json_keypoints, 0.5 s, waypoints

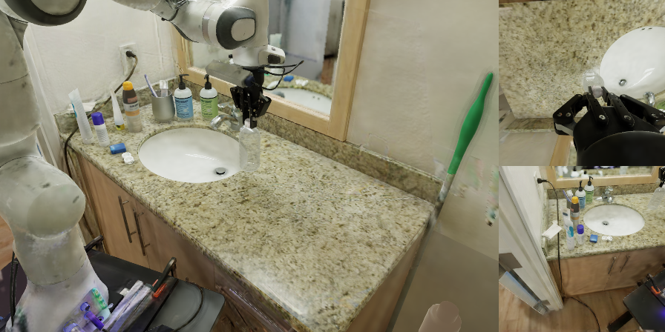R 521 -214 195, -2 0 -100, 43 90 -1, 28. Camera -312 -538 650, 77 30 -56, 36 -93 0
{"arm": {"points": [522.4, -214.2, 314.6, 510.4, -235.9, 194.8, 530.8, -192.4, 194.5]}}

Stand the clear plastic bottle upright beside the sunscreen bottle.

{"arm": {"points": [537.5, -3.0, 319.3, 536.0, -13.2, 199.3, 539.0, 7.1, 199.3]}}
